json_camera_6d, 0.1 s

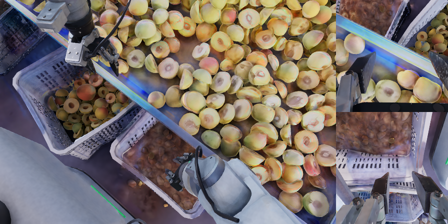R 9 146 720, -32 6 94, -62 74 -26, 31. L -169 -107 720, 16 56 82, -95 -14 28, 68. Camera 1160, -1 -32 -95
{"right": {"position": [0.009, 0.146, 0.720], "rotation": [0.715, 0.668, 0.205, -0.620, 0.742, -0.256], "gripper": 0.031}, "left": {"position": [-0.169, -0.107, 0.720], "rotation": [-0.265, 0.820, -0.507, -0.951, -0.137, 0.276], "gripper": 0.068}}

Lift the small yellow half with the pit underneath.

{"right": {"position": [0.017, 0.142, 0.702], "rotation": [0.692, 0.673, 0.261, -0.626, 0.739, -0.248], "gripper": 0.031}, "left": {"position": [-0.135, -0.110, 0.718], "rotation": [-0.362, 0.794, -0.488, -0.927, -0.250, 0.280], "gripper": 0.068}}
